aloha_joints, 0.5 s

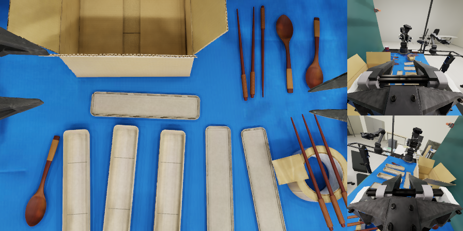R joints 6 -56 67 -4 -2 -10, -23 -189 275, -9 98 -15, 96 12 23, 20. L joints -1 -53 68 -2 -14 -1, -3 179 298, -1 -100 -1, -100 1 4, 61. Camera -135 12 681, 21 -2 -98, 1 -100 2
[-0.018, -0.930, 1.186, -0.030, -0.244, -0.010, 1.00, 0.096, -0.970, 1.170, -0.072, -0.037, -0.170, 0.32]

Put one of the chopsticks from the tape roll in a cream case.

[-0.018, -0.931, 1.186, -0.029, -0.244, -0.010, 1.00, 0.296, -0.999, 1.030, -0.036, 0.371, -0.423, 0.26]
